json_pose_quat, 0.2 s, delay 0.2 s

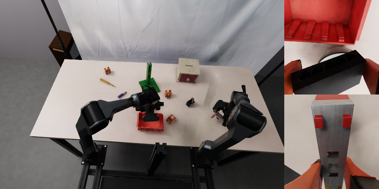R 193 -464 83, -15 -17 -97, 77 -64 0, 28. L 232 15 145, 24 6 -97, -10 99 4, 82. Camera -193 48 943, 54 0 -84, 2 -100 2
{"right": {"position": [0.193, -0.464, 0.083], "rotation": [0.047, 0.898, 0.424, -0.105], "gripper": 0.028}, "left": {"position": [0.232, 0.015, 0.145], "rotation": [0.122, -0.046, 0.991, 0.025], "gripper": 0.082}}

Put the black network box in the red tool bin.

{"right": {"rotation": [0.047, 0.898, 0.424, -0.106], "gripper": 0.000}, "left": {"position": [0.207, -0.007, 0.123], "rotation": [0.121, -0.015, 0.992, 0.032], "gripper": 0.040}}
